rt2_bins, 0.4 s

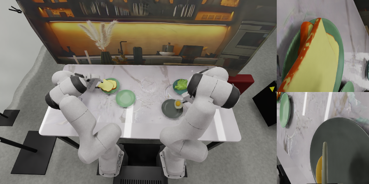R 385 -328 105, -19 76 -63, 16 -60 -78, 4. L 572 382 71, 15 -81 -56, 14 -55 83, 77. Camera -199 -8 1183, 53 3 -85, 2 -100 -2

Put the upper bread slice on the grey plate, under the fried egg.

0 128 128 128 128 128 128 251 128 127 135 102 123 128 0
